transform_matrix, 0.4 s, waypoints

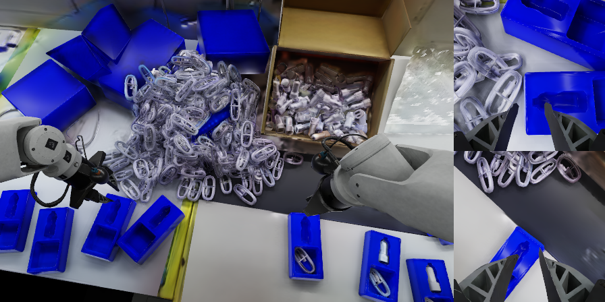R 353 -197 163, 13 11 -99, 66 -75 0, 28. L 328 309 57, -4 -34 -94, -99 11 0, 35. Camera 113 -25 838, 44 6 -90, 14 -99 0
right matrix: 0.737 0.664 0.128 0.353 0.654 -0.748 0.114 -0.197 0.171 0.000 -0.985 0.163; gripper: 0.028
left matrix: -0.107 -0.993 -0.043 0.328 -0.932 0.115 -0.343 0.309 0.345 0.004 -0.938 0.057; gripper: 0.035

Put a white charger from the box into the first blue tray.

right matrix: 0.791 0.499 0.354 0.509 0.522 -0.852 0.035 -0.174 0.319 0.157 -0.935 0.169
left matrix: -0.106 -0.993 -0.043 0.328 -0.933 0.114 -0.342 0.310 0.345 0.004 -0.939 0.057; gripper: 0.036
